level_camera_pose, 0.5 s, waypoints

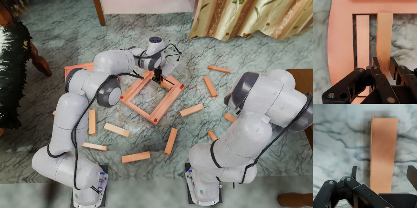R 515 1091 445, -1 100 0, -60 0 -80, 81. L 43 1063 715, 11 99 -8, -59 0 -81, 22. Camera 1114, 1 89 46, 100 -2 0
R629773361499600500440500420081 L511766429511599492441500419022

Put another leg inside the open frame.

R629773361499600500440499420040 L511768431510599494442500419000
